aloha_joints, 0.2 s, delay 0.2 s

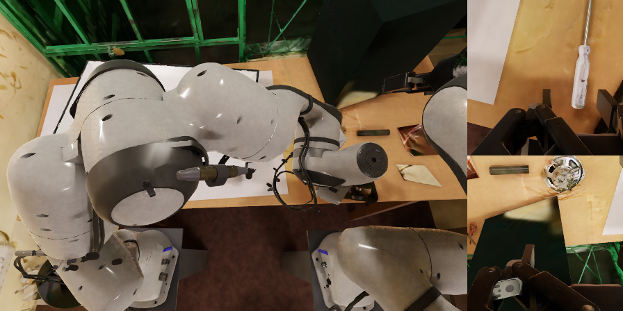R joints -3 -63 -8 -161 -2 125 -8, 344 -355 374, 45 3 -89, 1 100 4, 89. L joints -42 28 -27 -118 40 141 62, 246 -237 54, 21 2 -98, 33 -94 5, 54. Camera 3 1 833, 37 4 -93, 2 -100 -4
[-0.733, 0.493, -0.471, -2.064, 0.693, 2.456, 1.076, 0.61, -0.053, -1.100, -0.140, -2.819, -0.033, 2.187, -0.132, 1.00]

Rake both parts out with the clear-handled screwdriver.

[-0.645, 0.582, -0.551, -1.975, 0.582, 2.418, 1.323, 0.55, -0.053, -1.100, -0.140, -2.819, -0.033, 2.187, -0.132, 1.00]
